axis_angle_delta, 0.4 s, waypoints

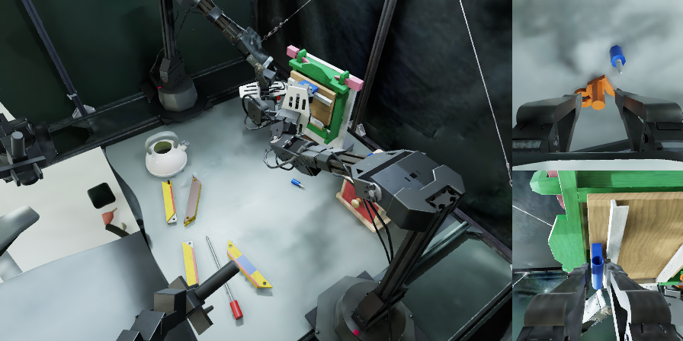R 182 -11 276, 79 61 -5, -5 -2 -100, 12. L 213 240 44, 11 22 -97, -90 43 0, 34. Camera -311 -529 794, 35 55 -76, 84 -55 -1

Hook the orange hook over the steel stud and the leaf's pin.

right position: 0.5 -0.1 -0.2; rotation: -0.21 -0.08 -0.97 0.7; gripper: 0.0
left position: 0.1 0.7 -1.0; rotation: 0.73 -0.68 -0.07 0.2; gripper: 3.4
